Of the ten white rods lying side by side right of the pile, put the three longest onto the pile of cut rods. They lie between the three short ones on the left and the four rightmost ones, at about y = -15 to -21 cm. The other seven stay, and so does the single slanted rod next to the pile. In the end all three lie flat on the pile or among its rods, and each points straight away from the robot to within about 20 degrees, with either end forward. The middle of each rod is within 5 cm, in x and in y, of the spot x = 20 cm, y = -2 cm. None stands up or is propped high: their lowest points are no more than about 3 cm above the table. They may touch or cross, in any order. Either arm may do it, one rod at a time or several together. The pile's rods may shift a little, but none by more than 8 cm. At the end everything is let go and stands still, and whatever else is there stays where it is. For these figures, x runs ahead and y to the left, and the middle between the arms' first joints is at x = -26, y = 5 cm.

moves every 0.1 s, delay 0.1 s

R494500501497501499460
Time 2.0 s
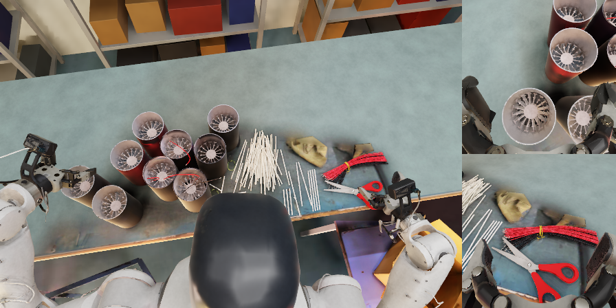C568 R615734322467525591594498535121e599750203 L393703328534558574592498460120e376716221

R488500501493501498460
R474501501487501496460
R465501502483501495463
R457502502481500493475
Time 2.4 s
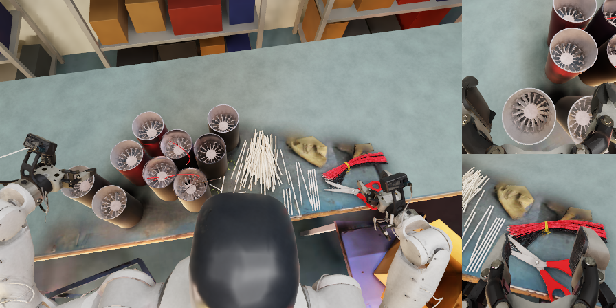C568 R609735323471539587595501531070e604746203 L393703328534558574592498460120e376716221

R456504502479501493489
R456505502479501492500
R457506503480500492500e551442539
R458509503479500493500e549425546
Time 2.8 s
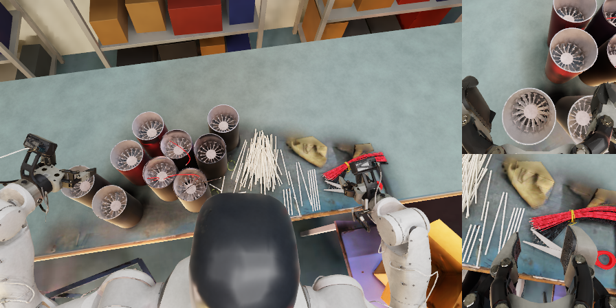C568 R592737324478566572597503526053e619732213 L393703328534558574592498460120e376716221

R460515501478500492500
R463517502479501491500
R467519502479502491500
R474525501478502490500
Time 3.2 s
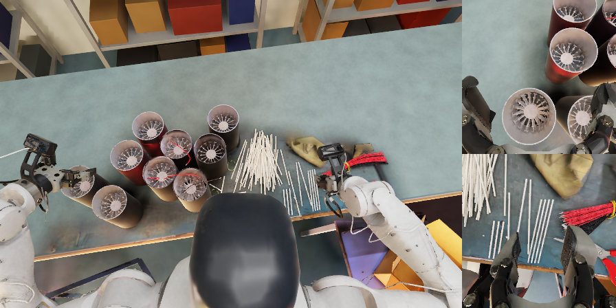C568 R575742326484586548597506522053e633695234 L393703328534558574592498460120e376716221

R475529501478502490500
R477532501479502492500
R481534501480502493500
R488532500483502494500
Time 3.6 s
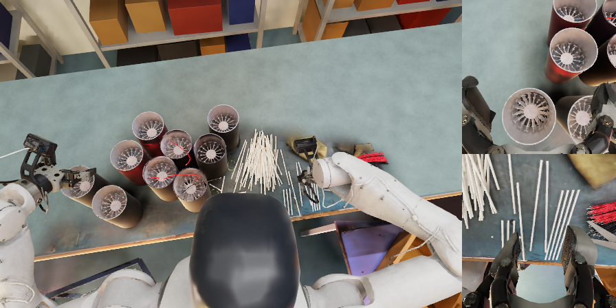C568 R565754326495598520598502517053e621666260 L393703328534558574592498460120e376716221

R493528500485501496500
R497520499490501497500
R499513500494501498500
R498506499497501499500
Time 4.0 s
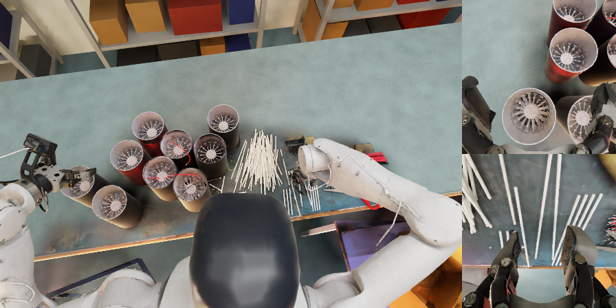C568 R563763326500600502599499515053e612666274 L393703328534558574592498460120e376716221

R499502500
hold
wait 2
R499502500
R499505499
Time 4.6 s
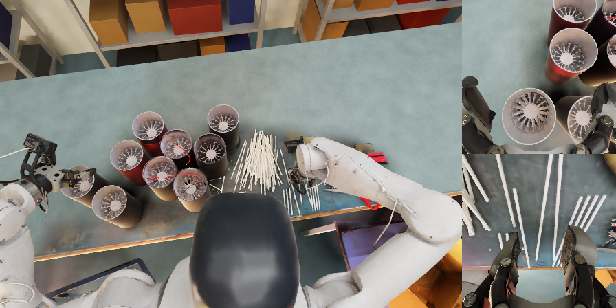C568 R562765326501600500599499515053e611666276 L393703328534558574592498460120e376716221

R500506499
R500506499
R500505499
R500504499
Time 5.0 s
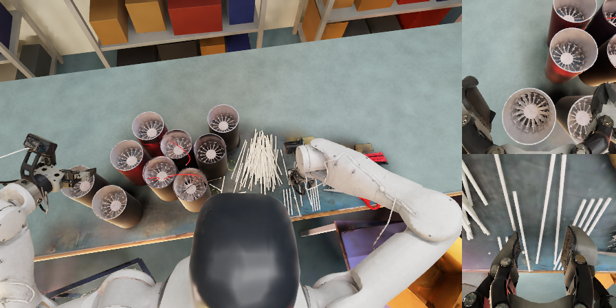C568 R562767326501600500599499515053e611667276 L393703328534558574592498460120e376716221

R500504500
R500504500
R501504500
R501504500
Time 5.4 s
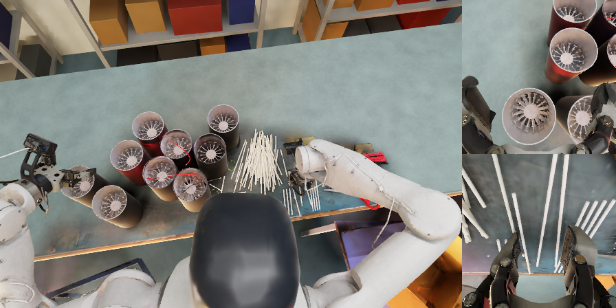C568 R562768326501600500599499515053e611668277 L393703328534558574592498460120e376716221

R501504500
R500500500
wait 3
R500500500500500500495
R500500500500500500495
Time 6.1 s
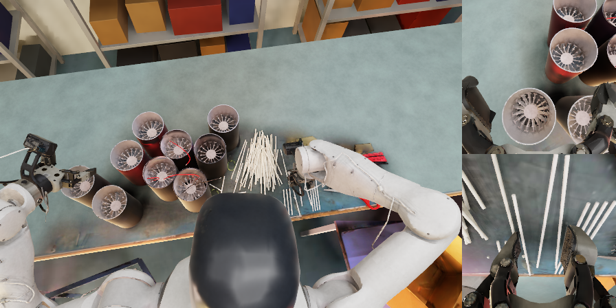C568 R562768326501600500599499515052e611668277 L393703328534558574592498460120e376716221

R500500500500500500492
R500501500500500500492
R500501500500500500492
R501501500500500500492
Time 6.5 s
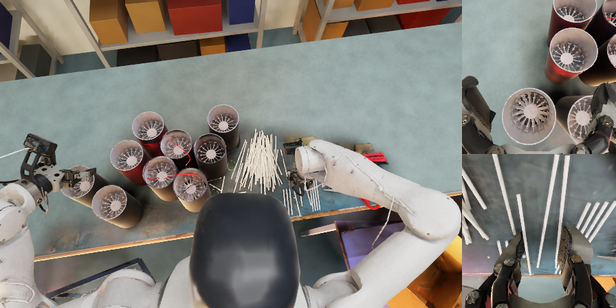C568 R562768326500600500599499515042e611668277 L393703328534558574592498460120e376716221

R501501500500500500492
R501501500500500500492
R501501500500500500492
R501501499500500500492
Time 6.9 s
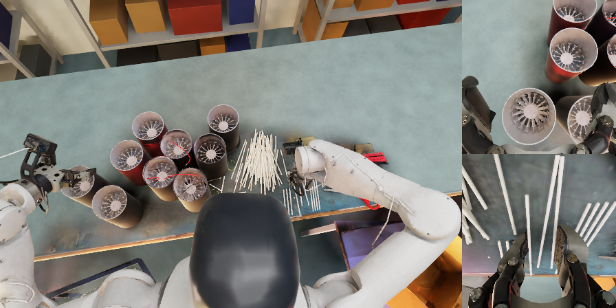C568 R561768326500600500599500515032e611668277 L393703328534558574592498460120e376716221

R501501499500500500492
R501501500500500500492
R502500500500500499492
R502500500500500499492
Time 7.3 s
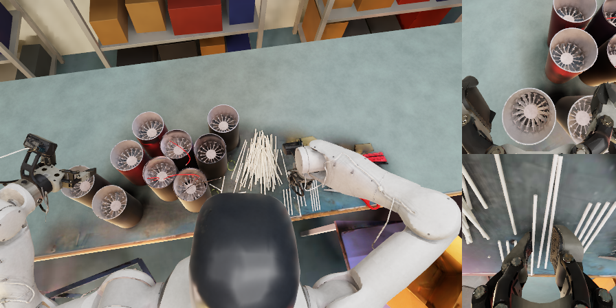C568 R561768326500600501599500515021e611668277 L393703328534558574592498460120e376716221

R501500500500500500492
R500500500500500500492
R500500500500500500494
R500500500500500500495
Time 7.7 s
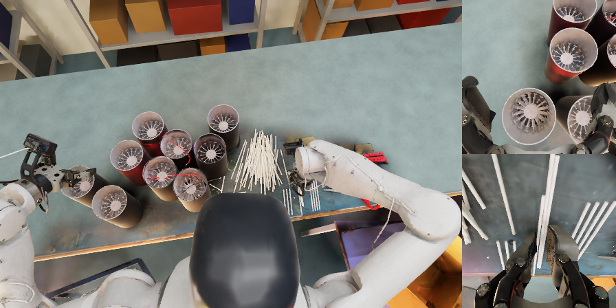C568 R562768326500600500599500515010e611668277 L393703328534558574592498460120e376716221

R500500500500500500495
R500500500500500500495
hold
hold
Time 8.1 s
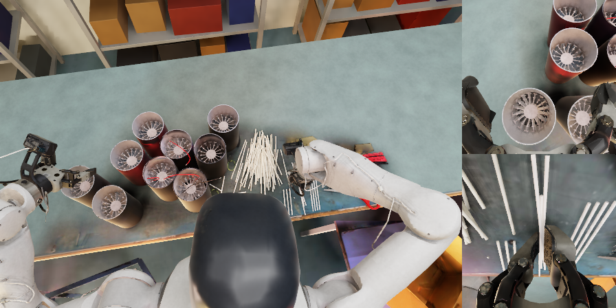C568 R562768326500600500599500515005e611668277 L393703328534558574592498460120e376716221

hold
R500494501500500500506
R499488501
R494479505
R490474508
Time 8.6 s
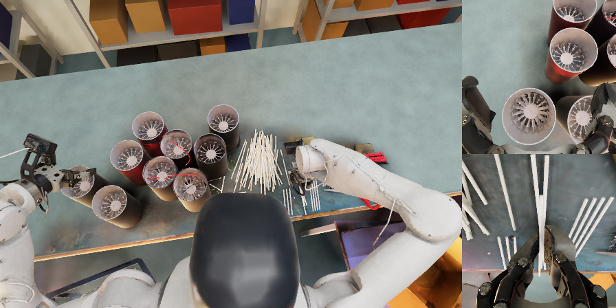C568 R562766326501600500599499515005e611667276 L393703328534558574592498460120e376716221

R488478509
R488485508
R492492504
R497497502
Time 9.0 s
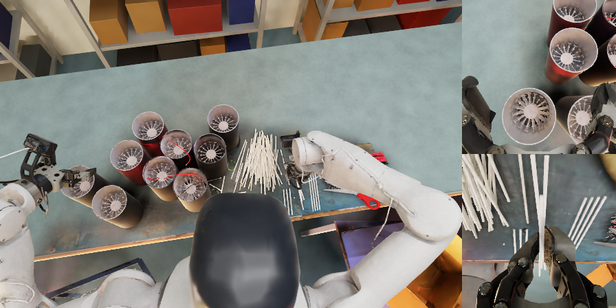C568 R558759329501600500599499515005e608664277 L393703328534558574592498460120e376716221

hold
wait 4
R491497505500501500500
R483494511500502500500
R471493519500504500500
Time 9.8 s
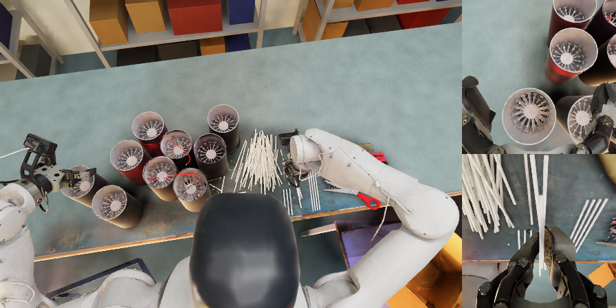C568 R556757331501600500599499513005e605664279 L393703328534558574592498460120e376716221

R463493524500505500500
R458496527500505500500
R458500528500506500500
R459506526500506500500
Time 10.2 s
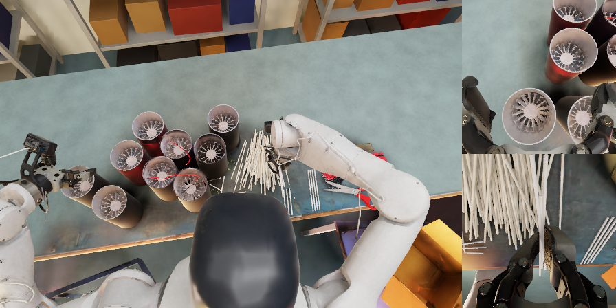C568 R541755341501600500600499506005e593665288 L393703328534558574592498460120e376716221

R461510525500505500500e455510519
R469517519499504500500e462512515
R479522515500504500500
R490521508500503500500
